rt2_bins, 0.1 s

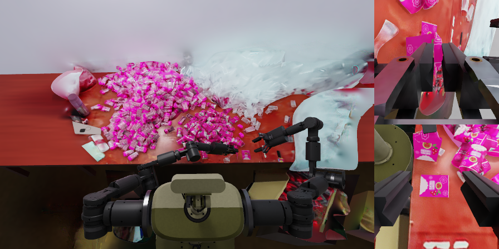R 428 -382 124, 0 62 -79, 100 0 0, 54. L 413 -261 82, 13 -83 -54, 8 -53 84, 8. Camera -116 18 1269, 53 2 -85, 0 -100 -2

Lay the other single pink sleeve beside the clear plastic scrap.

0 128 128 128 128 128 128 69 128 133 127 132 127 132 255
